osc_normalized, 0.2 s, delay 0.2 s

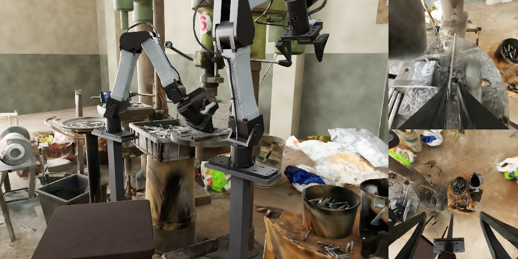R 271 -357 485, 50 -1 -87, -3 -100 0, 98. L 266 18 190, 79 -5 -61, -13 -99 -8, 19. Camera -733 -772 486, 73 64 -22, 66 -75 0

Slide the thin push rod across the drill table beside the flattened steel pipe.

[0.000, 0.000, 0.000, 0.000, 0.000, 0.000, -1.00, 0.002, -0.005, -0.001, 0.000, 0.000, 0.000, 0.62]
